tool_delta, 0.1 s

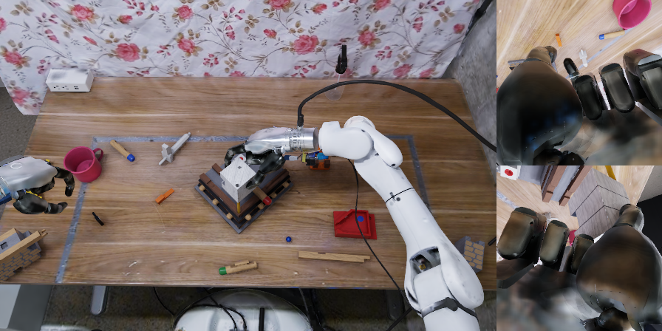R -17 819 430, -51 72 -47, 68 0 -73, 59, tips -4 -138 242, -5 -212 242, 9 -150 145, 31 -152 139, 49 -153 126. L -402 769 346, 26 97 -2, 9 0 100, 15, tips -30 158 223, -29 183 220, -17 159 128, 3 163 122, 21 171 111. Camera 1041, 0 87 49, 100 0 0

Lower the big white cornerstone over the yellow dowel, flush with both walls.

R506501505500500500456m500500500 L500500500500500500502t500500500i500499500
